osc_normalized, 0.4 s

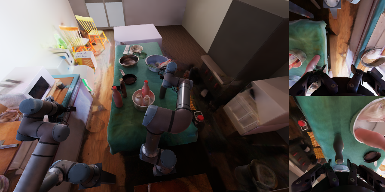R 697 -452 306, 49 -10 -87, 20 98 0, 59. L 371 368 399, 46 0 -89, -3 100 -1, 88. Camera -129 -112 1110, 62 -9 -78, -14 -99 0

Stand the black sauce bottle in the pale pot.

[0.019, -0.005, -0.046, 0.000, 0.000, 0.000, -0.35, 0.000, 0.000, 0.000, 0.000, 0.000, 0.000, -1.00]
